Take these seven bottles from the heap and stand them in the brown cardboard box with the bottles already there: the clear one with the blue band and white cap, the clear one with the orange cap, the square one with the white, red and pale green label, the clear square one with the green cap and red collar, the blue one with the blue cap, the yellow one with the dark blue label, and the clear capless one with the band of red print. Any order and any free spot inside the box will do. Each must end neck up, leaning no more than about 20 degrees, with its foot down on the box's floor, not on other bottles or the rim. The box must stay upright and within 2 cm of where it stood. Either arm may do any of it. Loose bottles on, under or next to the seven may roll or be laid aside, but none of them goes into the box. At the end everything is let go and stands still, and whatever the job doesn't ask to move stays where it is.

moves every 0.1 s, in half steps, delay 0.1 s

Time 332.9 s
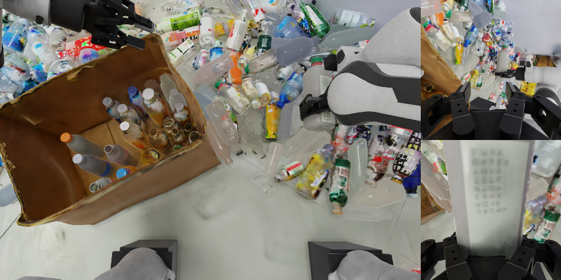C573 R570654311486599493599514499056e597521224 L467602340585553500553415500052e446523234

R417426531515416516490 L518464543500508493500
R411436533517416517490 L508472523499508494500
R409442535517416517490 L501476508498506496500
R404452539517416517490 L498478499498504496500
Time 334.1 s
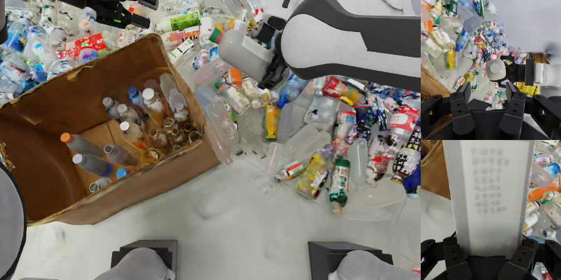C573 R532632333474597502531507595057e595525234 L470597347587550497550413497052e447526241

R376456567513450510490
R401466553505466506490
R422474542501478506490
R451482526498486503490
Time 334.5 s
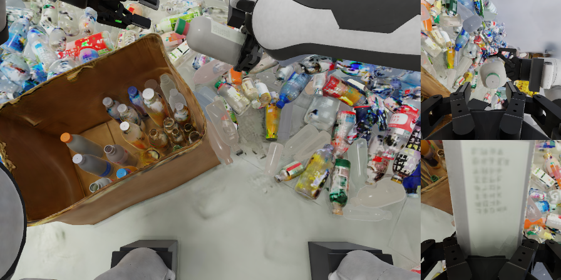C573 R516627342470595504510499600057e594529244 L470597347587550497549413497052e447526241

R473488513496490502490
R488490503497494500490
R494490498
R495490494
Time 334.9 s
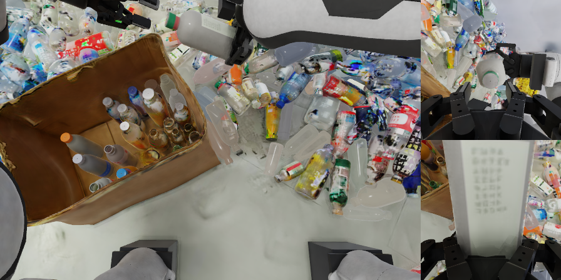C573 R512626345469595503507499600057e594532248 L470597347587550497549413497052e447526241

R495488494
R495490494
R496492495
R498496496
